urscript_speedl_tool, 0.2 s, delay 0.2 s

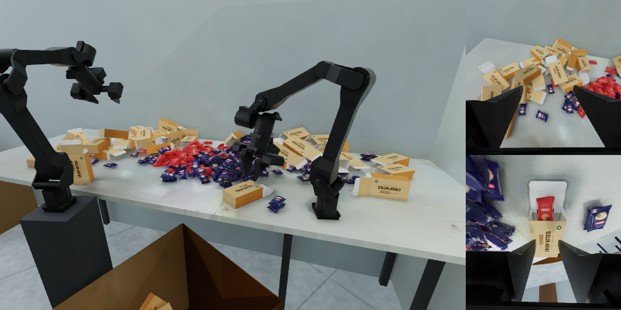R 59 329 690, -24 95 -21, 60 -2 -80, 37. L -511 134 975, 5 67 74, 100 -2 -5, 86. Camera 405, 0 35 94, 100 0 0

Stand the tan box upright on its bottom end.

speedl(in_tool([0.000, 0.001, 0.002, 0.00, 0.00, 0.00]), a=5) # right
rq_move(146) # right
speedl(in_tool([0.000, 0.000, 0.000, 0.00, 0.00, 0.00]), a=5) # left
rq_move(0) # left
